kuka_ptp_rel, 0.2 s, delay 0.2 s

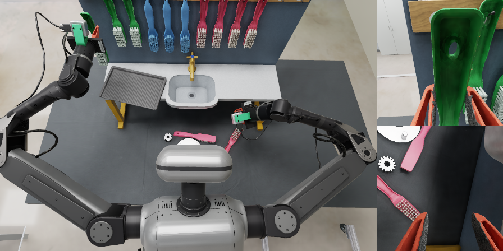R joints 46 119 -50 -6 -59 -37, 429 -214 269, 33 45 -83, 86 22 46, 42. L joints -67 124 -65 56 59 -72, 599 331 592, 100 -5 -8, -5 -100 -4, 25. Camera -17 24 1172, 41 -2 -91, -2 -100 1

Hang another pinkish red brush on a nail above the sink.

R: PTP_REL {A1 -4.68, A2 4.82, A3 -4.13, A4 0.76, A5 -6.43, A6 -10.07}
R: GRIP(41.4)
L: PTP_REL {A1 1.27, A2 1.47, A3 -2.88, A4 0.95, A5 -1.77, A6 -0.06}
L: GRIP(0.0)
